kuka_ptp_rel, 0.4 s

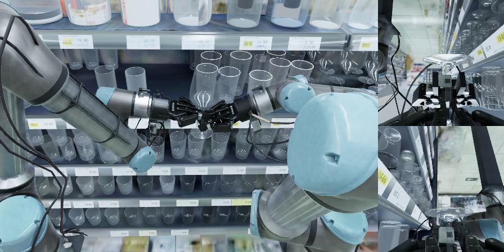R joints 77 -113 136 -89 -28 -117, 309 -66 47, 0 90 -43, -100 0 0, 31. L joints 37 -74 134 -227 -127 8, 309 -75 84, 0 -98 -18, 100 0 0, 9. Camera -339 7 557, 78 -4 -62, -3 -100 2

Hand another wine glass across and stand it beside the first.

R: PTP_REL {A1 -8.67, A2 -1.83, A3 -1.51, A4 13.32, A5 -3.30, A6 -11.45}
R: GRIP(31.9)
L: PTP_REL {A1 3.16, A2 -3.12, A3 4.87, A4 -1.73, A5 0.31, A6 -0.09}
L: GRIP(0.3)
